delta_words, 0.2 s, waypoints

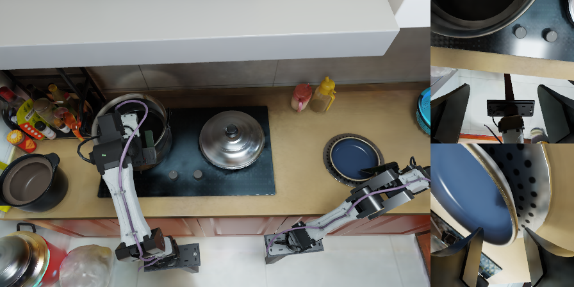R 553 1104 401, -16 82 55, 20 57 -79, 52. L -288 824 370, -5 87 48, 99 -1 11, 87. Camera 1152, -4 89 46, 100 5 0

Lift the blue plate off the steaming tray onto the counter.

R left 2 down 10 away 3 ccw 1 tipright 1 open 1
